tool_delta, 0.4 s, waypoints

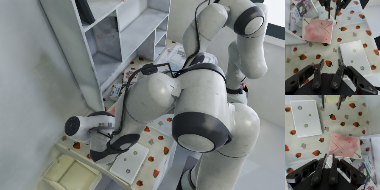R -44 876 523, -22 97 -3, -77 -15 62, 24. L -176 883 369, 21 95 24, 76 0 -64, 56. Camera 989, 0 80 60, 100 0 0

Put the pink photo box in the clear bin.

R468569504485487507476 L548404558511521517529
